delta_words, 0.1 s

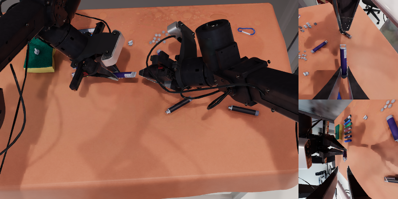R -5 728 387, -80 55 23, 58 81 5, 17. L -83 774 417, 67 71 -22, -30 -2 -96, 12. Camera 850, 0 91 42, 100 0 0

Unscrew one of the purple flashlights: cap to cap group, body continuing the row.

R left 2 away 3 tipaway 0 close 1 L right 2 up 4 near 4 tipnear 1 tipright 2 close 12
